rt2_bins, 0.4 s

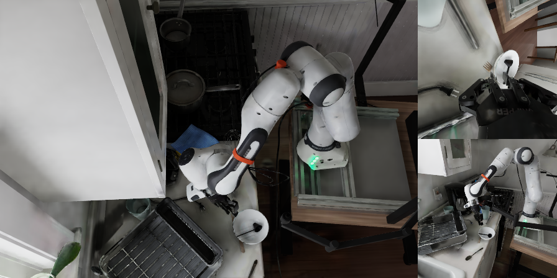R 349 338 72, -48 25 -84, -74 40 54, 32. Camera 399 749 1418, 4 -47 -88, -100 -7 0

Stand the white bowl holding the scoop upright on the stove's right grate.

0 116 134 106 128 128 128 163
